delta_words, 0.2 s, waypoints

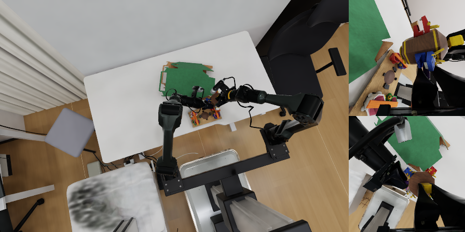R 256 1038 326, -26 94 22, 69 2 72, 19. L 213 1095 291, 90 43 -7, 38 -86 -35, 27. Camera 1255, 0 98 21, 100 0 0

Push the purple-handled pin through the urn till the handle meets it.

R right 2 away 2 tipaway 0 close 19 L left 23 near 25 tipaway 0 open 1
